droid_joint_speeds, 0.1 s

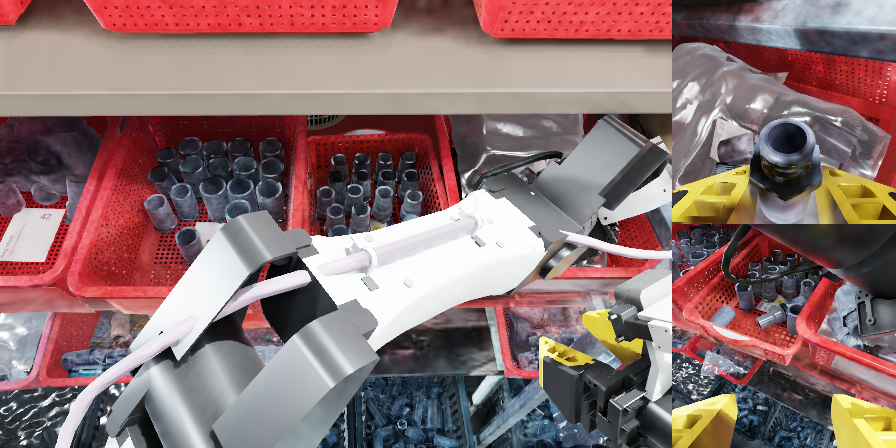R joints -35 33 23 -37 -51 -41, 216 -222 212, 80 39 -45, 45 -89 2, 47. L joints -56 137 113 -13 -9 23, 392 -294 181, 59 -57 -58, -81 -43 -40, 28. Camera 52 -5 617, 58 -1 -81, -1 -100 0

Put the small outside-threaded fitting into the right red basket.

[0.00, 0.00, 0.00, 0.00, 0.00, 0.00, 0.50, 0.01, 0.35, 0.60, -0.53, -0.02, 0.18, 1.00]
